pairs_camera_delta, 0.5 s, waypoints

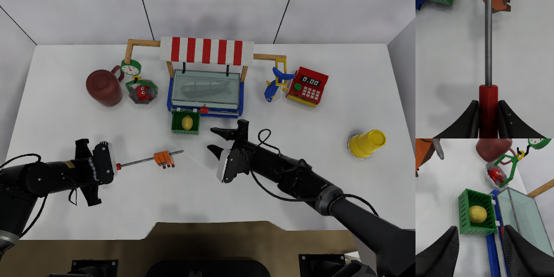R 16 1 666, -74 -35 57, 17 -92 -35, 39. L -238 73 644, 28 1 96, 24 97 -8, 16. Camera 757, 0 -31 -95

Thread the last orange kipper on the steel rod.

R: position x=+64 y=-12 z=-15 rotation rx=-2.1 ry=+7.3 rz=+13.8 grip=-1 | L: position x=+14 y=-53 z=-8 rotation rx=+13.5 ry=-1.1 rz=+3.5 grip=-16
